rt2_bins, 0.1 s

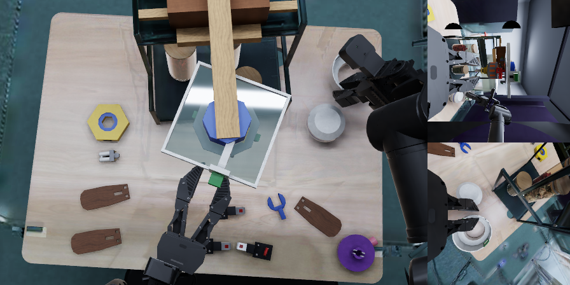R 530 -213 72, 20 29 -94, 81 -58 -1, 21. L 300 64 277, 95 -30 0, -30 -95 0, 35. Camera 167 53 1206, 20 1 -98, 6 -100 0

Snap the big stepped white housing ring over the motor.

0 129 129 125 128 128 128 205 128 128 128 128 128 128 175
